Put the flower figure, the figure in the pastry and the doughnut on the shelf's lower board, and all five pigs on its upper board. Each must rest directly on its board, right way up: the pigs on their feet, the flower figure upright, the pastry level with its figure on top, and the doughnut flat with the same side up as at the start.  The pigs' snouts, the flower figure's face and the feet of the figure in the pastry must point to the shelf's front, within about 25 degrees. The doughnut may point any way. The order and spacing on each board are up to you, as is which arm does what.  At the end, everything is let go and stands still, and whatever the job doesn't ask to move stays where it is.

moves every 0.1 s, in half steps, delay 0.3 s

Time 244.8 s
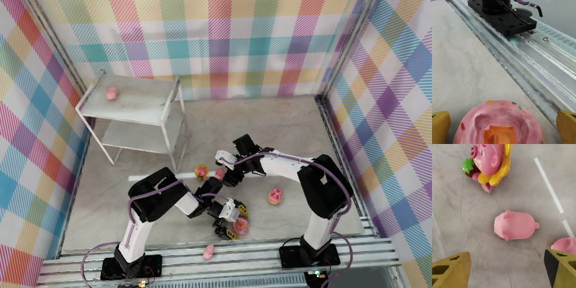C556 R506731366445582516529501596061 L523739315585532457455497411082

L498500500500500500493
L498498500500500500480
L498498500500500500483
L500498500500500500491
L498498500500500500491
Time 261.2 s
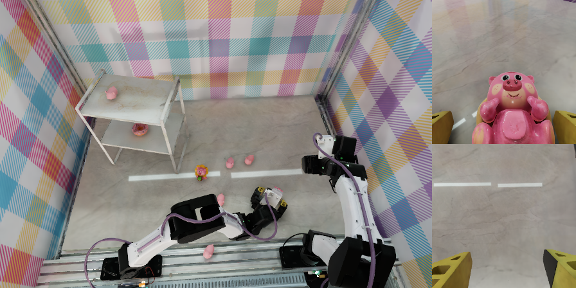C556 R588704364497579562600499507060 L555740348553534578582503443078

R496512508 L526490501502510494500
R496512508 L526490499502510496490
R498510506 L520490501500508496490
R500508506 L514492501500506496488
R502504506 L508492500500504496493
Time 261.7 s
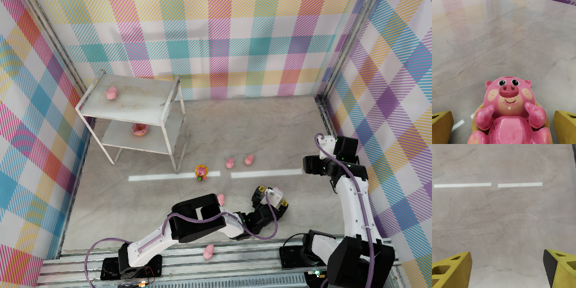C556 R588704364496579562600499507060 L556740349554533577581503442074

R502504504 L506492500500502496479
R502506500 L504492500500500498482
R500506500 L502494500500500498490
R500504498 L502494500500498498491
L500482500500498498491
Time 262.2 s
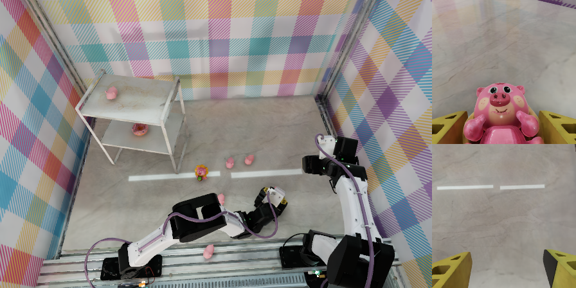C556 R588705365495578563600501507060 L558740348557533575579502439054

L498470500
L476442503
L454412505498496500490
L407388511498494500490
L373370517498490498490
L349384519498488498490
L339408519496488502490
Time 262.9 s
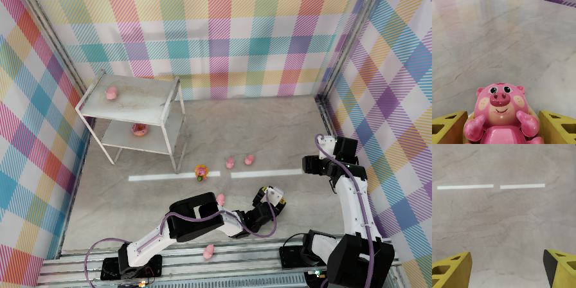C556 R588705365495578563600501507060 L553735349556535575579503439054

L335430515496490504490
L333438511494494506490
L335438509496494506490
L337436507498494504490
L338442499498494504490
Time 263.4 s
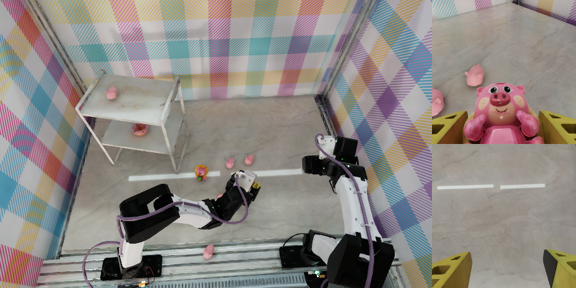C556 R588705365495578563600501507060 L522715355549535580585501447054

L336454491498492506490
L335468483496490506490
L335480477496488508490
L335490475496484508490
L337496473494482508490
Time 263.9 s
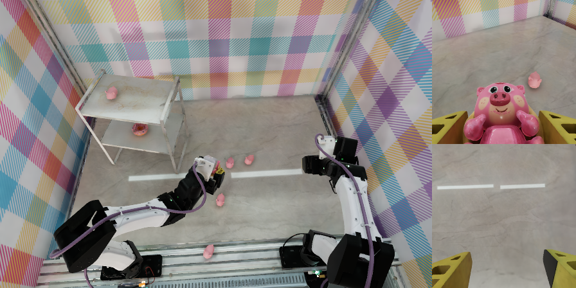C556 R588705365495578563600501507060 L489699359541531586590499457054

L343494483492482508490
L348494493492482508490
L373488517490486507490
L398472538490492505490
L439460555494500502490
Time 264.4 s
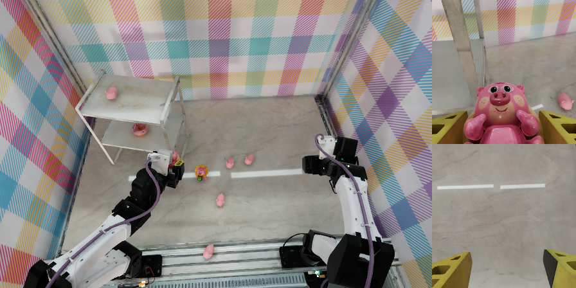C556 R588705365495578563600501507060 L448690361520529594598500480054

L464456564500504500490
L495494552500508500490
L508512541502508500490
L510530531508506498490
L508538529512504499490
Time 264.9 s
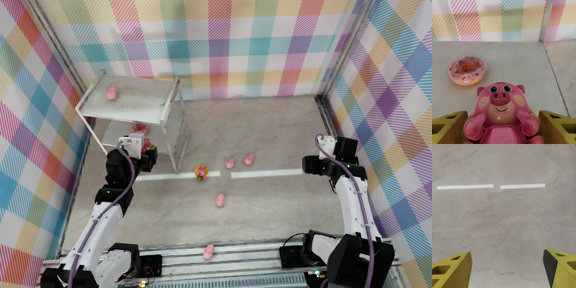C556 R588705365495578563600501507060 L435688373512536593599500487054

L507534516514504499490
L506530504510502499490
L504500498514502499490
L504484498514502499490
L504486496510502499490
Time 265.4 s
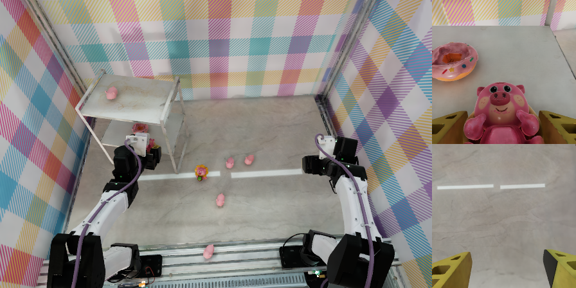C556 R588705365495578563600501507060 L435699378514538592599500485054

L504494494506502498490
L504498492
L504498492
L504500492
L504498492
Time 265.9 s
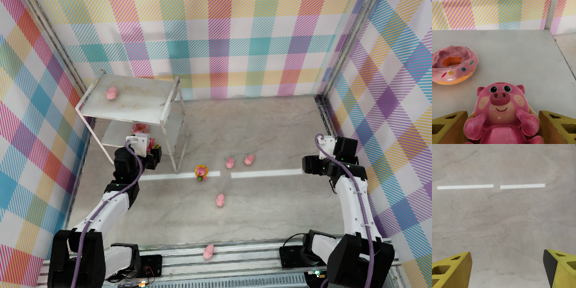C556 R588705365495578562600501507060 L435698379514534593599500485054

L504492496
L502488496
L500488498
L500490498
hold
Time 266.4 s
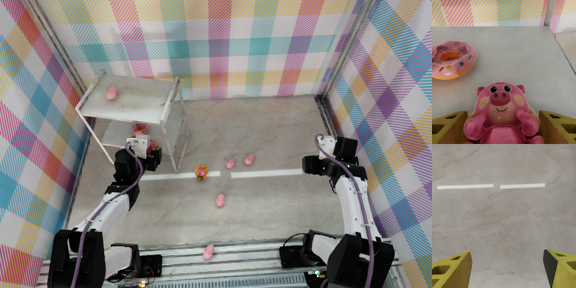C556 R588705365495578562600501507060 L436699378514534593599500485054

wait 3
R490502495500492500500 L501502510
R478504491498486500500 L503502520
R449510475492468498500 L504504536500502502490
R420510463488450497500 L505504554
R385514447486426495500 L505498554
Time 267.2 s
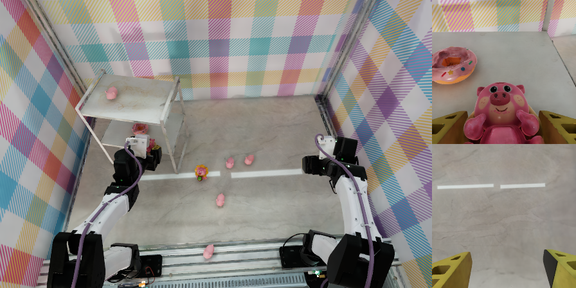C556 R587706365495579562600501508060 L436697378515532593599500485054

R368518434484414495500 L505490548
R362518424484404493500 L502490532
R366520418482402493500 L503490524
R375520415484402491500 L503490520
R381518415486402491500 L501490518
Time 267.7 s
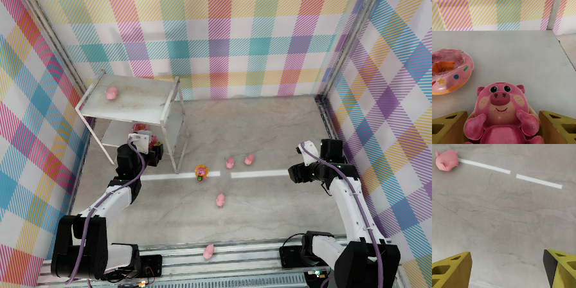C556 R568709356476585548588499547060 L436700384515534593599500484054

R387516417488402491500 L501490518
R390512420490402491500 L503490518
R394506420494402494500 L501490516
R394500424498402496500 L502494508
R394498422500402498500 L500498504500502500514
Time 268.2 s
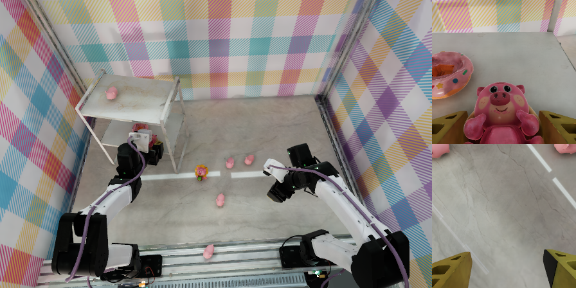C556 R543716339462591515538501593060 L436699386515533593599500484054

R394500422500404498500 L500500500500500500510
R395502418500404498500 L500502500500500500510
R395502416498404498500 L500508498
R393504412500404500500 L497512486
R393506408500404500500 L494512472
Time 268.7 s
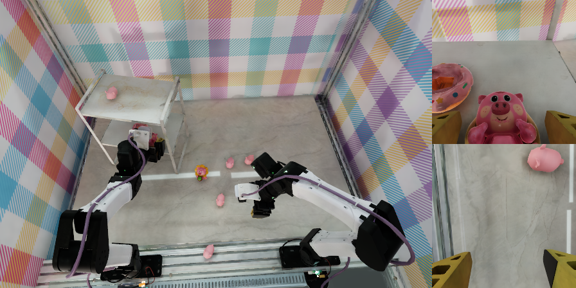C556 R524719325465593493482501598060 L437697387516531594599500484064

R397508402498406502500 L489510443
R399510402498408502500 L487510417
R415514413496420502500 L486514399494502500500
R430518420496432500500 L484524397490502501500
R459518442494452500500 L509554410482506501500
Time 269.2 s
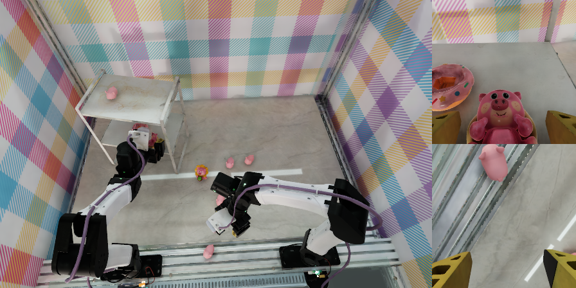C556 R503722308478595477428500570060 L436695382516529594599501483066

R476516457494468500500 L534578424478512503500
R489508473492482500500 L574606434474522503500
R491500481492488500500 L600622436474528505500
R491498485492492500500 L610620432478530505500
R491496485492492502500 L604608434484526505500
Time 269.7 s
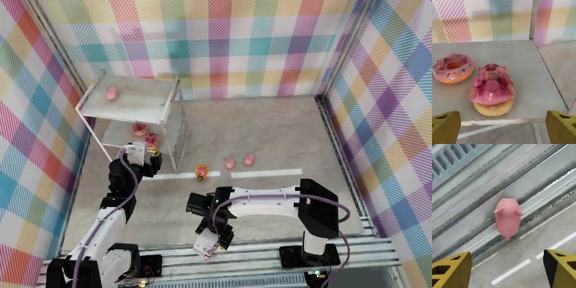C556 R494727298486595473412500547060 L441696368523528593597501476066

R491496483492494502500 L591598457486524507507
R493496484492494502500 L583590483486522507507
R493496486494494500500 L560568503494510504510
R497496490494496500500 L545544513504502498507
R500498494 L531502518521490489510
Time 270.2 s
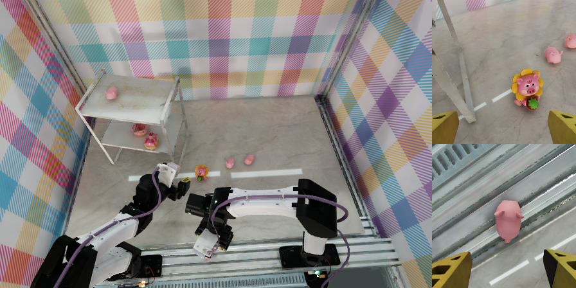C556 R493727297486595471410500545060 L468721356547545576585500447074

R508500496 L515486521529480484506
R508502498 L501484518529476482509
R506502500 L489492515523474483507
R504502500 L483494515517478487500
L483492515513480491500
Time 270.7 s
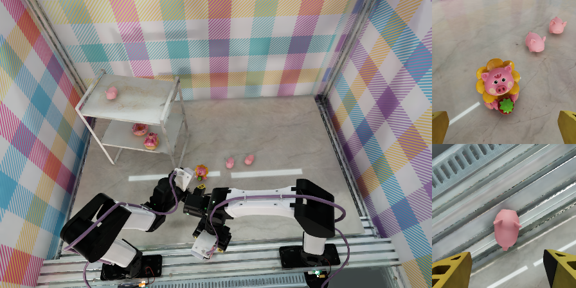C556 R493727296486594469410501543060 L477726359550537578584502446089

L481494509508484492500
L482500503502486496500
L482502499500488498500
L482506497498490498500
L482508495496490500500
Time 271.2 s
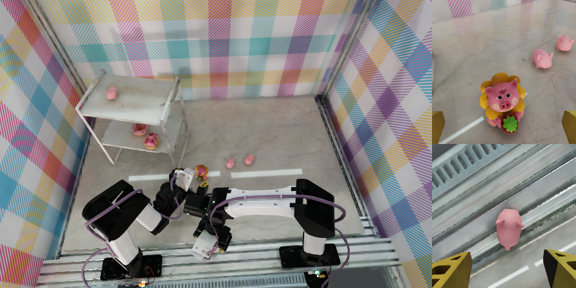C556 R493727296486594468410501543060 L477725361547529583587502450092

L482512495496490500500
L484514493494492502500
L486514493494494502500
L490510493
L494506496
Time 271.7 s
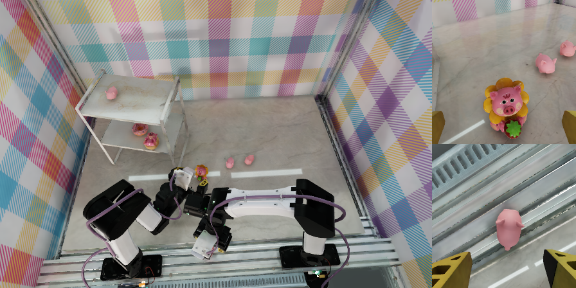C556 R493727296486594468410501543060 L476724362545528585588501453092

L498506496
L500502498
hold
hold
hold
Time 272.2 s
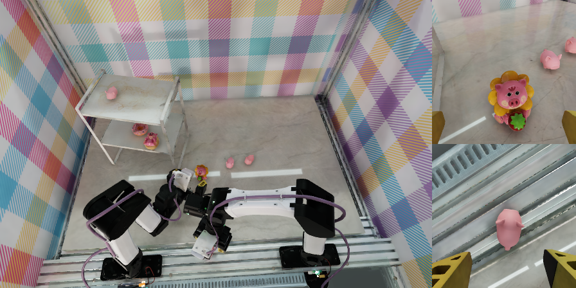C556 R493727296486594468410501543060 L475725361543529585589501455092

hold
hold
hold
L513508513
L527516524
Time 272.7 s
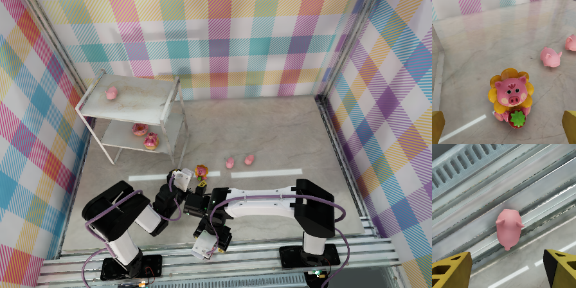C556 R493727296486594468410501543060 L475726361543530585589501455092

L542530544
L552532563
L546524567508498494500
L539518562510498493500
L525512546510498493500
L516510535508498494500
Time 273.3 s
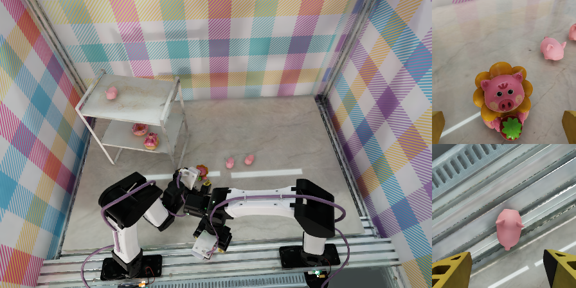C556 R493727296486594468410501543060 L482734368543534583589501454092

L509506525508498494500
L507502518508498494500
L507500514506500494500
L505496514506500494500
L505496514506500496491
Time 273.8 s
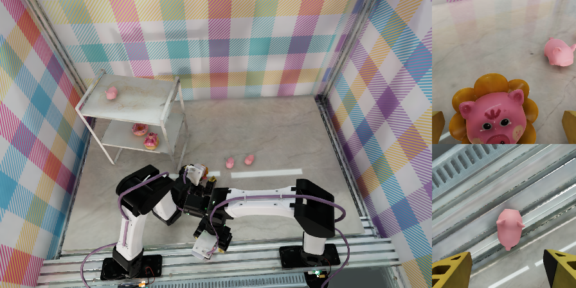C556 R493727296487594468410501543060 L484737371543533584589501454092

L505496514506500496491
L505496514506500496488
L503498510504500496492
L502498506504500498489
L500498504502500498493
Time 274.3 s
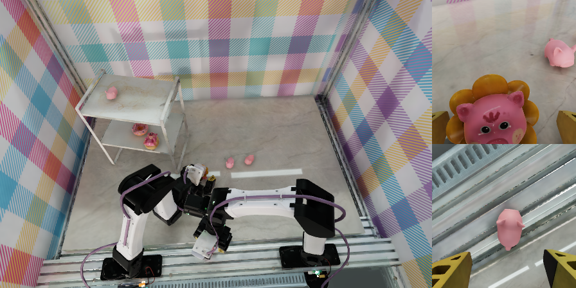C556 R493727296487594468410501543060 L485737372544531584589501454080

L500500502500500500489
L500500502500500500492
L500502500500500500489
L500502500500500500493
L500502498500500500485
